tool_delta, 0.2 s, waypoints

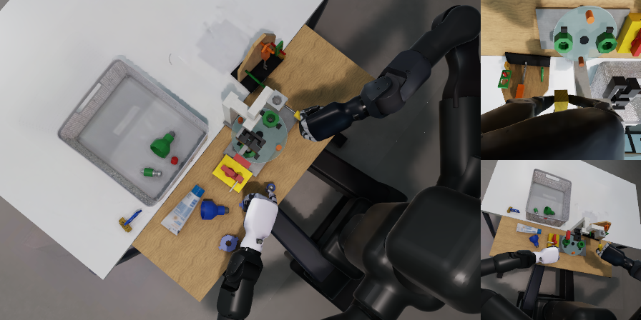R 155 1099 216, -41 86 29, -58 0 -81, 13, tips -30 99 159, -34 133 174, -32 94 110, -52 98 108, -68 101 103. L 54 1257 21, -23 86 45, 59 -25 77, 47, tips -7 104 161, -6 174 167, 9 105 109, 27 109 111, 48 115 108. Camera 1351, 0 99 10, 100 0 0

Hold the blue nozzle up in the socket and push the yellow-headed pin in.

R500500500500500500487t500500500i500501500 L481518506504510512498t500499500i500500500l500500500
